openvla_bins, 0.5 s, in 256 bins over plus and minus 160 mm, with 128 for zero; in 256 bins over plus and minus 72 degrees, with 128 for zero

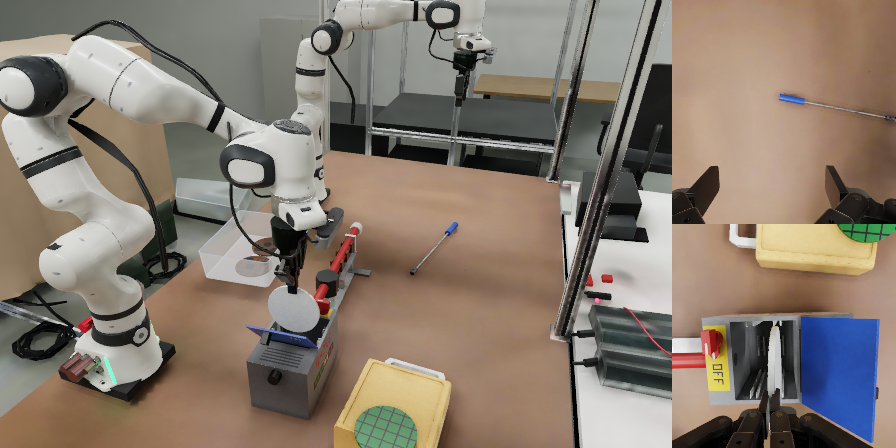R -96 139 1055, 0 88 47, -29 45 -84, 7. L 427 -415 1645, 2 88 47, -37 44 -82, 90. Camera 890, 0 -88 -47

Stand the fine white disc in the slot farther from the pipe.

128 176 153 130 128 128 0 128 128 128 128 128 128 255
